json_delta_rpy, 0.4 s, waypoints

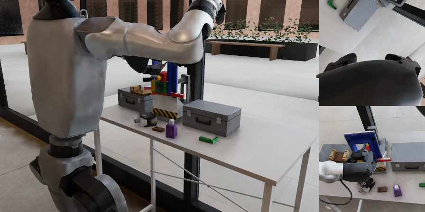R 344 -220 396, 60 9 -80, 54 69 48, 53, tips -27 55 130, -29 117 127, -56 47 56. L 326 -19 245, 99 -8 -12, -14 -78 -61, 14, tips 10 67 123, 7 86 128, 44 34 51. Camera -389 -638 381, 72 62 -30, 65 -76 0

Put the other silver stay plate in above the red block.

{"right": {"grip": 0.61, "thumb": {"thumb_x": 0.1, "thumb_y": 0.5, "thumb_z": 0.0}, "index": {"index_x": 0.1, "index_y": -0.3, "index_z": 0.0}}, "left": {"position": {"x": 15.2, "y": 1.2, "z": 0.3}, "rotation": {"roll": 0.1, "pitch": -0.1, "yaw": -0.1}, "grip": 0.00, "index": {"index_x": 0.1, "index_y": 0.3, "index_z": 0.1}}}
